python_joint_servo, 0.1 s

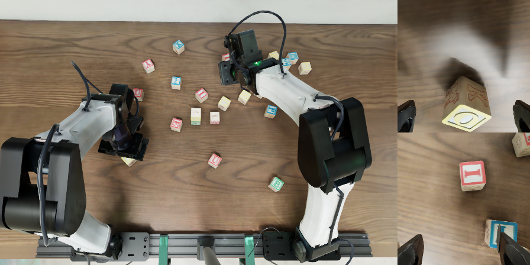R joints 19 123 88 -19 4 5, 516 -84 79, 56 12 -82, 22 -97 1, 59. L joints -5 103 58 -55 0 6, 250 229 34, -19 3 -98, -19 -98 1, 78. Camera 62 34 787, 32 -2 -95, 0 -100 2
right.servo_j([0.336, 2.152, 1.535, -0.335, 0.069, 0.092])
right.gripper.move(0.059)
left.servo_j([-0.095, 1.797, 1.004, -0.964, -0.004, 0.105])
left.gripper.move(0.078)

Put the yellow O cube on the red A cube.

right.servo_j([0.304, 2.261, 1.728, -0.477, 0.004, 0.013])
left.servo_j([-0.127, 1.881, 1.081, -1.039, -0.041, 0.235])
left.gripper.move(0.080)
